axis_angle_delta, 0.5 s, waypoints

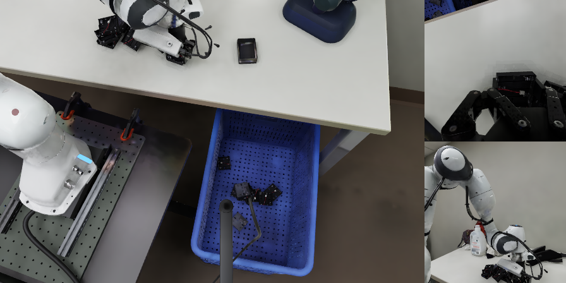R 415 -183 26, 0 0 -100, 16 99 0, 59. Camera -152 -481 831, 37 12 -92, 30 -95 0

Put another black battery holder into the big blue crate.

position: -0.1 0.1 2.1; gripper: 1.9
